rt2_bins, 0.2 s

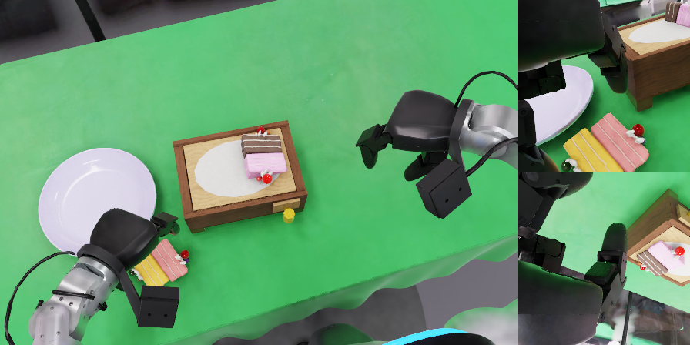R 262 -210 176, -1 12 -99, 59 80 9, 44, tips 13 54 133, 12 106 128, -32 41 64. L 279 158 64, -1 -9 -100, -56 82 -7, 89, tips -4 -32 122, -4 -138 132, -39 -44 57. Camera 72 59 771, 38 -13 -92, -34 -94 0

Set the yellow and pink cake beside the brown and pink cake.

0 128 128 128 128 128 128 122 128 128 128 128 128 128 128 128 128 128 128 117 127 128 133 0 128 128 128 128 128 128 128 128 128
